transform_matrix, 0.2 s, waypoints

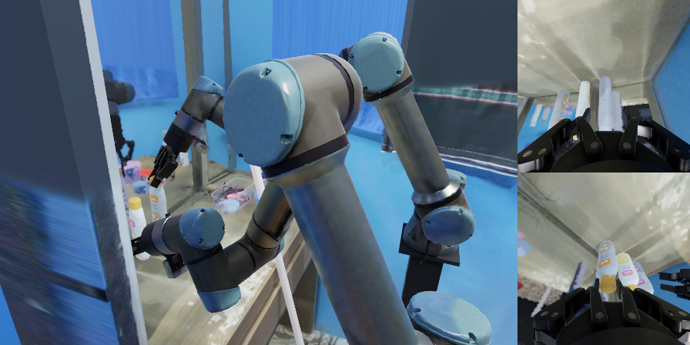R 751 21 190, 40 41 -82, -71 70 0, 37. L 668 220 123, 83 -24 -50, 28 96 0, 67. Camera 92 791 645, 36 -84 -41, -92 -40 0
right matrix: -0.574 -0.714 0.400 0.751 -0.587 0.700 0.407 0.021 -0.571 -0.001 -0.821 0.190; gripper: 0.037
left matrix: -0.480 0.277 0.832 0.668 0.138 0.961 -0.240 0.220 -0.866 -0.001 -0.500 0.123; gripper: 0.067

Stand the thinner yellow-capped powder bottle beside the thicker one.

right matrix: -0.536 -0.759 0.369 0.744 -0.623 0.651 0.434 0.049 -0.570 0.002 -0.822 0.187; gripper: 0.000
left matrix: -0.479 0.277 0.833 0.668 0.137 0.961 -0.241 0.219 -0.867 -0.001 -0.498 0.123
